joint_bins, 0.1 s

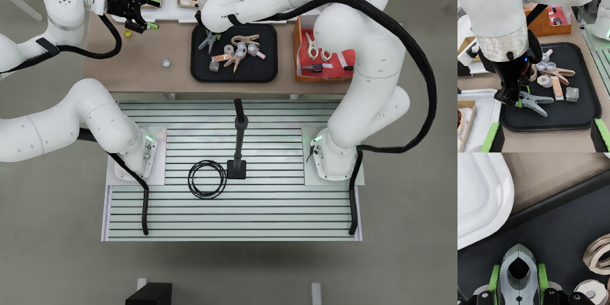R joints 29 26 23 -104 -14 128 85, 415 82 25, -1 0 -100, -44 -90 0, 39. L joints -54 -58 59 -157 -21 127 96, 352 251 216, -2 -90 -44, -100 2 0, 88. Camera -315 8 1108, 22 1 -98, 1 -100 -1

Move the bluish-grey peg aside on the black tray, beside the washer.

128 128 128 128 128 128 128 1 128 128 128 128 128 128 128 255
